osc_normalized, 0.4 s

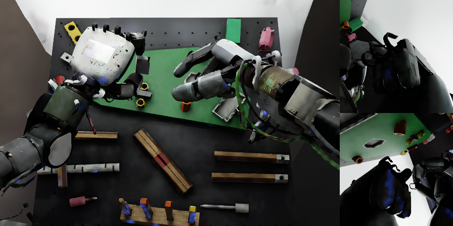R 513 -36 113, 13 99 9, -86 6 51, 47, tips 40 106 68, 42 34 75, 23 74 2, 36 73 -13, 47 71 -29. L 555 42 110, 22 -73 -65, 87 -15 46, 30, tips 35 -99 76, 32 -41 79, 25 -73 17, 41 -70 5, 56 -67 -8. Camera 153 -24 854, 38 1 -93, -4 -100 -3

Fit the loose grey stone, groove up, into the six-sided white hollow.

[0.071, 0.082, 0.011, 0.076, 0.120, -0.137, 0.10, 0.000, 0.000, 0.000, 0.000, 0.000, 0.000, 0.000, 0.000, 0.000, 0.000, 0.000, 0.000, 0.000, 0.000, 0.000, -0.010, -0.011, 0.024, -0.220, 0.027, 0.021, 1.00, 0.000, 0.000, 0.000, 0.000, 0.000, 0.000, 0.000, 0.000, 0.000, 0.000, 0.000, 0.000, 0.000, 0.000, 0.000]
